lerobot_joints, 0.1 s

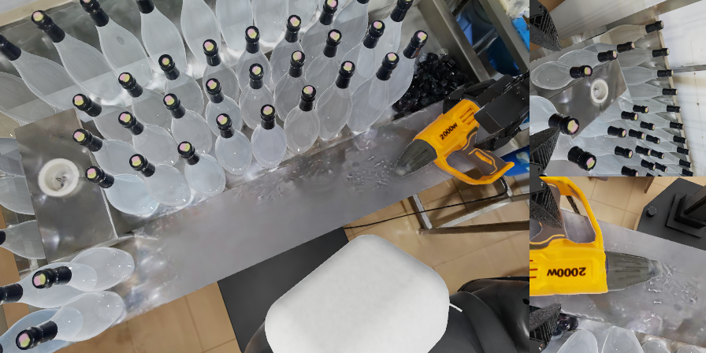R joints 89 -74 -88 -115 -8 -8 86, 285 -457 94, -4 16 -99, 96 30 1, 92. L joints 45 55 99 -117 24 65 -94, 272 554 325, 72 -39 -58, -48 -88 0, 92. Camera 201 48 845, 18 -7 -98, -35 -93 0
{"right_j1.pos": 88.6, "right_j2.pos": -74.4, "right_j3.pos": -88.0, "right_j4.pos": -115.4, "right_j5.pos": -8.3, "right_j6.pos": -8.4, "right_j7.pos": 86.0, "right_grip.pos": 100, "left_j1.pos": 44.6, "left_j2.pos": 55.1, "left_j3.pos": 99.3, "left_j4.pos": -116.8, "left_j5.pos": 24.3, "left_j6.pos": 65.4, "left_j7.pos": -93.6, "left_grip.pos": 100}

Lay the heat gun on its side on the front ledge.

{"right_j1.pos": 89.7, "right_j2.pos": -75.5, "right_j3.pos": -88.4, "right_j4.pos": -114.8, "right_j5.pos": -8.3, "right_j6.pos": -9.0, "right_j7.pos": 86.2, "right_grip.pos": 100, "left_j1.pos": 44.6, "left_j2.pos": 55.1, "left_j3.pos": 99.3, "left_j4.pos": -116.8, "left_j5.pos": 24.3, "left_j6.pos": 65.4, "left_j7.pos": -93.6, "left_grip.pos": 100}
